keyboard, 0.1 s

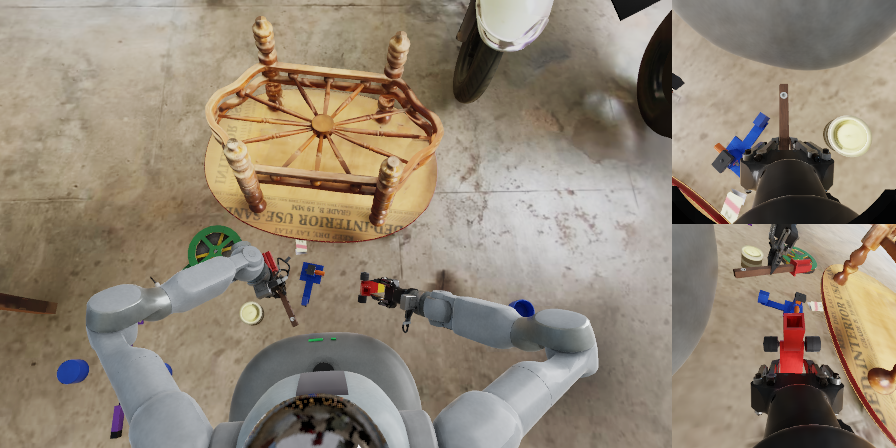R 150 1347 215, -58 75 32, 10 -32 94, 44. L -151 1357 188, 25 95 -16, -90 17 -41, 18. Camera 1426, 2 95 31, 100 -2 0

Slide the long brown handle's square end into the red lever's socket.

R> a1 f2 s4 k4 e7 l1 x11 L> d18 r11 w10 i4 e4 l6 x15
